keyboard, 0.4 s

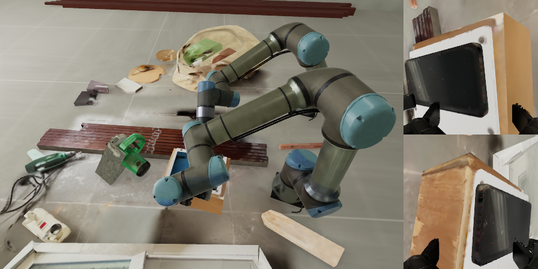R 14 793 623, -2 65 -76, -3 -76 -65, 88. L -20 781 501, 21 79 58, -27 62 -74, 88. Camera 970, 0 72 69, 100 0 0

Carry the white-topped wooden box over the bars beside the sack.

R> r4 w15 x1 L> r4 w16
